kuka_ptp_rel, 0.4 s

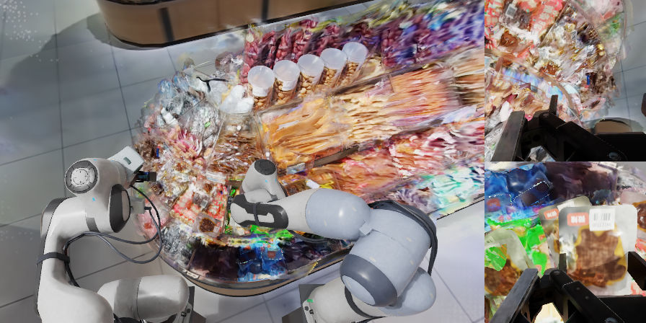R joints 21 -6 22 -148 24 148 29, 326 22 1037, -5 22 -97, 13 97 21, 66. L joints 4 -62 6 -158 2 126 8, 353 361 1298, 49 1 -87, 0 100 1, 88. Camera -111 35 2120, 53 -2 -85, -2 -100 1

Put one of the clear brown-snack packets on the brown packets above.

R: PTP_REL {A1 -0.06, A2 -0.01, A3 0.05, A4 0.16, A5 -0.13, A6 -0.24, A7 -0.07}
R: GRIP(66.7)
